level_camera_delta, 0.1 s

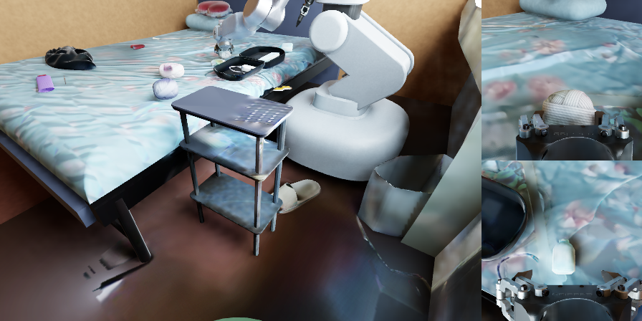R 324 258 1630, -40 91 8, 20 0 98, 103. L -103 378 1524, -7 50 86, 100 0 8, 67. Camera 407, -1 61 79, 100 2 0

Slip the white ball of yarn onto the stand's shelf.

R500500500500500500501 L500493500500500500491
